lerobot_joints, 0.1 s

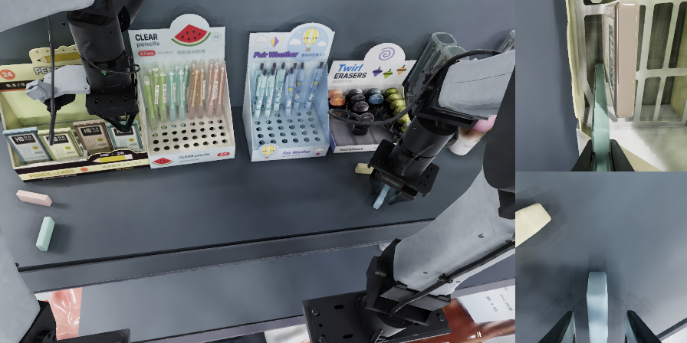R joints -25 87 43 -47 -1 18, 201 -320 12, -1 2 -100, -68 -73 -1, 31. L joints -18 109 89 -70 -1 -111, 338 122 99, 0 2 -100, 100 5 0, 9. Camera -91 15 554, 55 -17 -82, -18 -98 9
{"right_j1.pos": -25.1, "right_j2.pos": 87.5, "right_j3.pos": 42.9, "right_j4.pos": -46.6, "right_j5.pos": -0.9, "right_j6.pos": 17.9, "right_grip.pos": 31, "left_j1.pos": -18.4, "left_j2.pos": 108.9, "left_j3.pos": 88.7, "left_j4.pos": -70.1, "left_j5.pos": -1.1, "left_j6.pos": -111.0, "left_grip.pos": 9}

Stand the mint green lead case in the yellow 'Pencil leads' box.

{"right_j1.pos": -25.1, "right_j2.pos": 87.5, "right_j3.pos": 42.9, "right_j4.pos": -46.6, "right_j5.pos": -0.9, "right_j6.pos": 17.9, "right_grip.pos": 31, "left_j1.pos": -17.5, "left_j2.pos": 106.4, "left_j3.pos": 85.1, "left_j4.pos": -68.3, "left_j5.pos": -0.8, "left_j6.pos": -109.5, "left_grip.pos": 0}
